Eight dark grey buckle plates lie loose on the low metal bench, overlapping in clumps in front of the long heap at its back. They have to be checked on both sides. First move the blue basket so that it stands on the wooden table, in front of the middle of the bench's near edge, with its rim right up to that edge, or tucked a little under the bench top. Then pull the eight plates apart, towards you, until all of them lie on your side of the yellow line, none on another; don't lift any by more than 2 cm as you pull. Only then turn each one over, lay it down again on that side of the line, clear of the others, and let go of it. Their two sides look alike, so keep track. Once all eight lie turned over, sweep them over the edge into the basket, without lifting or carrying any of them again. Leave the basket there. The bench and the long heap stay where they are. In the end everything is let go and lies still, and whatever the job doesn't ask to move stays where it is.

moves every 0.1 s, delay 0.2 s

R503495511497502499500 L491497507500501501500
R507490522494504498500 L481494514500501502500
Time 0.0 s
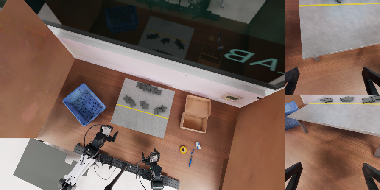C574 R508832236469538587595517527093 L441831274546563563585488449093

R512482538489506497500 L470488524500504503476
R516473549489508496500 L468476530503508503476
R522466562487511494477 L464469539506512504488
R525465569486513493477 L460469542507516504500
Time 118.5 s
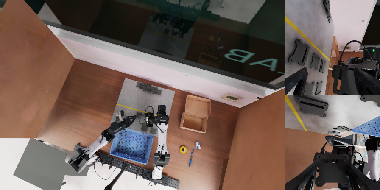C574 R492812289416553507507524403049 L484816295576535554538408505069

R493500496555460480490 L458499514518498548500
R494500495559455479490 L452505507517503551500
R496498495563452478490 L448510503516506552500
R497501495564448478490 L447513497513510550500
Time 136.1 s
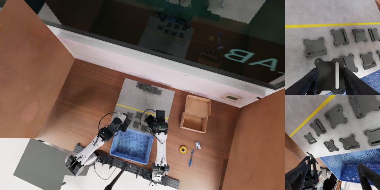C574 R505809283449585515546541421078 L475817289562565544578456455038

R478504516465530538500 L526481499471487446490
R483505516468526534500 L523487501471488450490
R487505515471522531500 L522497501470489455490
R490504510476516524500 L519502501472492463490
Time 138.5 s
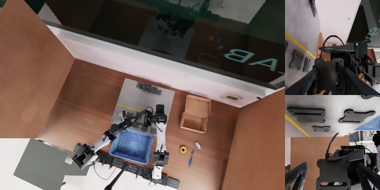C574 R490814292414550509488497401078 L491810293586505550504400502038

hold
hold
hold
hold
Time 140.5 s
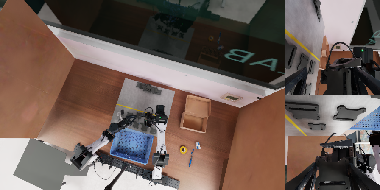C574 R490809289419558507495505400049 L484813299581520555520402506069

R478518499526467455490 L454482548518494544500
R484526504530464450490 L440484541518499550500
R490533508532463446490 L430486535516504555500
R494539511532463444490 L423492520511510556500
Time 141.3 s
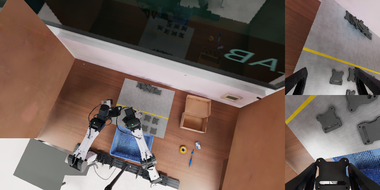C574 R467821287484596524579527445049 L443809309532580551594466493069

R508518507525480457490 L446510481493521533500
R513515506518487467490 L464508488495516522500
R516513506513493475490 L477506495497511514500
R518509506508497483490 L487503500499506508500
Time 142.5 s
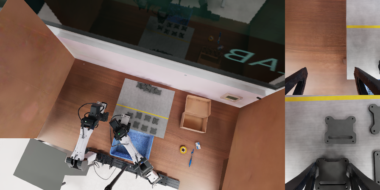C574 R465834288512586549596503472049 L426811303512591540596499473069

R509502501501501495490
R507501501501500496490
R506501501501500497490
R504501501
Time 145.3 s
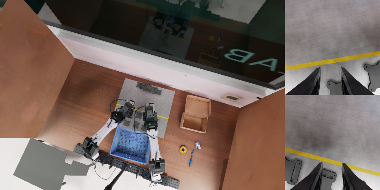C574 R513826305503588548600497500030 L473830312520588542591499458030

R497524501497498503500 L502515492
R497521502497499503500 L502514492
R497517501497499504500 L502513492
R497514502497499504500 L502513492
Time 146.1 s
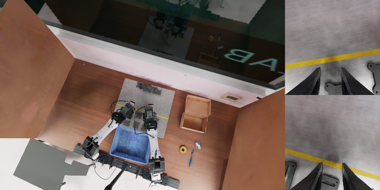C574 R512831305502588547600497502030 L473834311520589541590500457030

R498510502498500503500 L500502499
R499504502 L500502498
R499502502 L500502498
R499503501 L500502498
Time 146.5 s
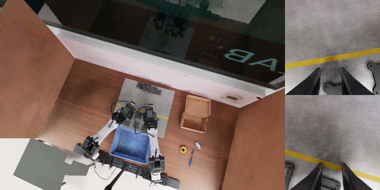C574 R512834305500589545600499502030 L473834311520589541590500457030

R499502501 L500502499
R499502501 L500502499
R499502501 L500502498
R499502501 L500502499
L500502499
L500502498
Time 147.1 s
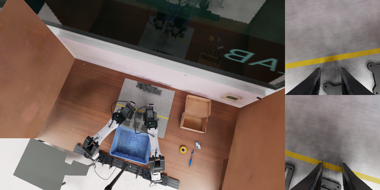C574 R512834306499589546600500502030 L473834311520589541590500457030

R500502499 L500502499
R498497492 L497497491
R496493485 L495492484
R492493473 L492491472
R491493462 L489490464
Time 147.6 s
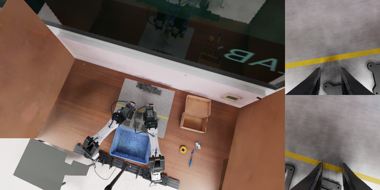C574 R512834305499589546600500501030 L473834309520589541590500457030

R486492452 L486490457
R484493448 L484490455
R483492446 L484490454
R484492445 L483490454
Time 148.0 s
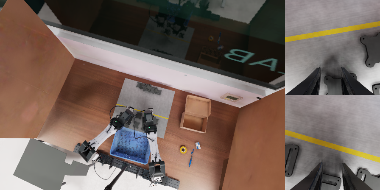C574 R509834294499590544600501502030 L470834297520590540590500456030

R485492447 L483490457
R486492449 L484490460502498499500
R489492453 L486489468502497498500
R491492457 L488489474502497498500
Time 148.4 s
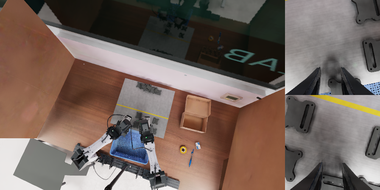C574 R503834276498590544600501503030 L465834279519590539589500455030

R495487466502502499500 L491472486502497498500
R497483473503502499500 L495455494503497497500
R499465484504502499500 L502442504505497495500
R501448491505501500500 L509435510508498492500
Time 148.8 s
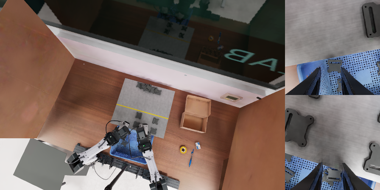C574 R500834266499591541600500503030 L460834271513593534589504455030

R503443502508501501500 L515450518507497492500
R504445508511502501500 L520465525505497494500
R522459506508504501540 L529478537503495496500
R537466506506507500540 L536484546501494498500
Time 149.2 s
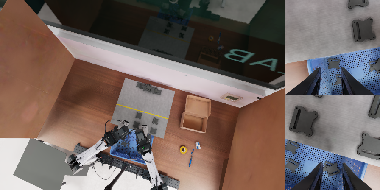C574 R500824264500592540600500502030 L465822274517591538590501456030

R555469508505510500520 L541484556501492498500
R562469509505510500500 L544482561501491497500
R564471510504509500500 L544482561501491497500
R563475510503507500500 L543482560501491496500
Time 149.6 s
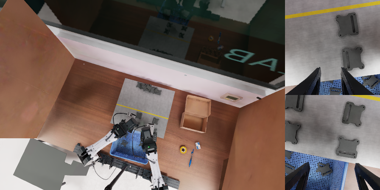C574 R516819267505592539599500488070 L479823289513593536592503461030

R552482509502505500500 L537484553502491496500
R542486506502503499500 L531486547502492496500
R523486503 L517491533503494496500
R510485501503498499500 L507496523503495495500
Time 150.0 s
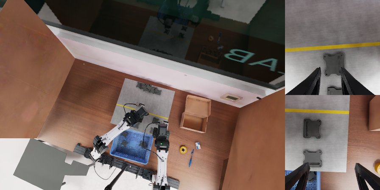C574 R536817270510593537597500475070 L493823304509594534594503467030

R502484500504497499500 L500499515503496496500
R501485500504498499500 L498503513503497496500
R501485499504498499500 L495509509502497498500
R502485499504498499500 L493507507502498498500
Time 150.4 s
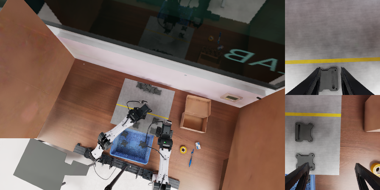C574 R538816271509593536597500475070 L496828308510593535595502469030

R502485499504499499500 L493501508502498497500
R501487499504499499500 L493498508503498497500
R500489498503499499500 L494495509503497496500
R500491498503499499500 L493500508502498498500
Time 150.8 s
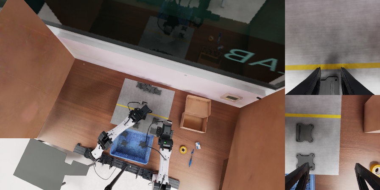C574 R539815271509592537597500476070 L496834308510593535595501469030

R500493499 L492500507501498499500
R500496500 L492500507
L492500507
L492500507
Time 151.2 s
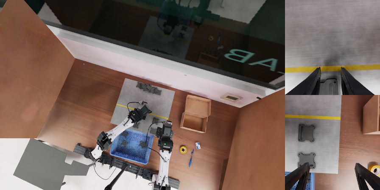C574 R539813271510591539597500477070 L497834308511592536595500469030

L492500507
L492500507
L492500507
L492500507
R499502511500509500500 L486497505
R497505522500518500500 L481495504
R494517538499532501460 L477492494
R491532547496542501460 L475488485
R493540550496548501480 L476488474
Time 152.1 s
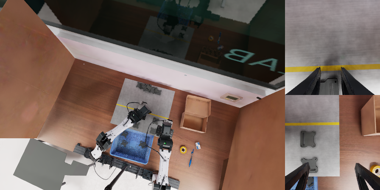C574 R537813279515591539592501462040 L494834307511592536595500470030

R496540548498551500500 L479488467
R499537537500544498500 L481489460
R500534527501536497500 L484489455502499498500
R501530512500523497500 L485489453502499498500
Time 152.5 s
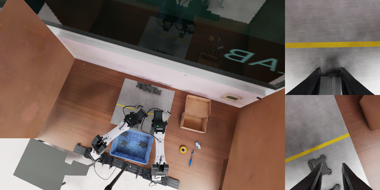C574 R534825295527593525568500427030 L487834295509593535596502471030

R502526505500514497500 L485489454502498498500
R501523500500507497500 L486489457502498497500
R500525497497504497500 L486488460502497497500
R499524492495502497500 L487488466502497497500
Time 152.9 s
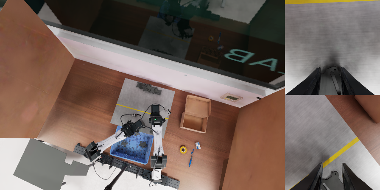C574 R535829299530592525557504418030 L483834281509593536595502470030

R499519494496502497500 L489488471502497497500
R499518494495501497500 L491475482502497497500
R499516494496501497500 L493463490502498497500
R499515495496501497500 L499445500504498495500
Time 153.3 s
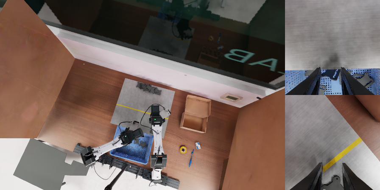C574 R535831298531592524556503417030 L479835269507594535595504470030

R499515494495501497500 L507429506505498491500
R499514494495501497500 L503437513506499490500
R499514494496501497500 L495453517506499490500
R499514495496501497500 L476466526505500493540
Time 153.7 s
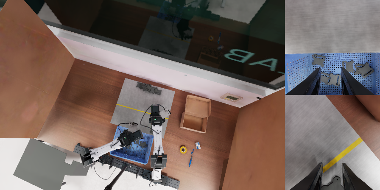C574 R535832298531592524556503417030 L478823268507594534595504470030

R499512496496500498500 L462468536504501494540
R500507499 L448471542504503496520
R500504499 L444475543503506497500
R500504499 L445479543503508497500
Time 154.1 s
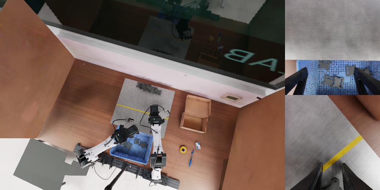C574 R535834297533592522556499417030 L468818278508593536597502474069

R500503499 L447480542503510497500
R500503499 L455482535504511497500
R500503499 L461483530504511497500
R500503499 L476484519504510497500
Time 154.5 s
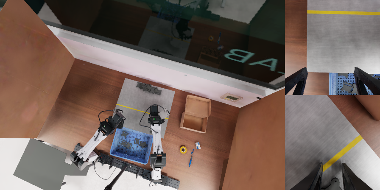C574 R535834297534592522556499417030 L448816293508593535597501475069

R500503499 L486484511504508497500
R500503499 L496483506505507497500
R500503499 L498483505505504497500
R500503499 L499483504505503497500
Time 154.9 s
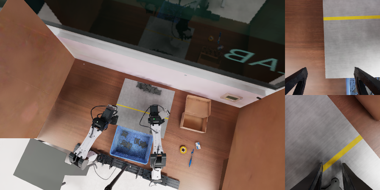C574 R535834297534592522556499417030 L442816297510594534595501468069

R500503499 L498483504505501497500
R500503499 L498483505505501497500
R500503499 L498483505505500497500
R500503499 L499483504505500497500
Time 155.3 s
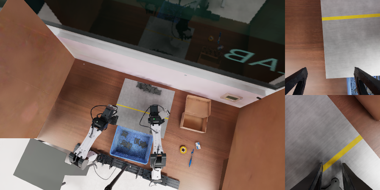C574 R535834297534592522556499417030 L442816297511594533594501466069

R500503499 L500484504505500497500
R500503499 L501487503504500497500
R500503499 L500493502
R500503499 L500498501
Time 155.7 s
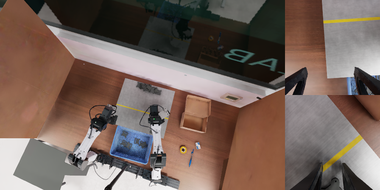C574 R535834297534592522556499417030 L442813298513592537594500466069

R500503499
R500503499
R500503499
R494497496
R487490493
R477489490
R468489488
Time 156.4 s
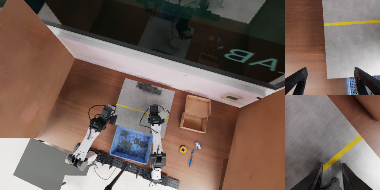C574 R534834296535591521556498417030 L442812298514592537594500466069

R460490485503500503500
R455490481503500504500
R449490477503500505500
R446490476503501505500
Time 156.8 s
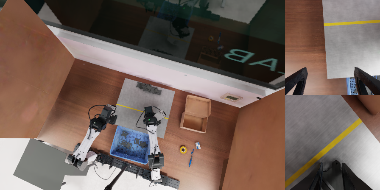C574 R526834292539590519556494417030 L442812298514592538594500466069

R445490475504501506500
R444490475504502507500
R445490475504503508500
R447490475504503508500
